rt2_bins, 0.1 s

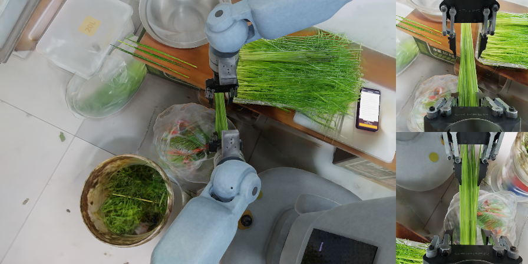R 373 -291 163, -12 23 -96, 88 47 0, 49. L 333 -211 164, 26 -51 -82, -89 -46 0, 31. Camera 311 8 1010, 10 -22 -97, -91 -42 0

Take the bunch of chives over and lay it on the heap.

0 128 128 128 129 128 127 203 128 128 128 128 127 128 205
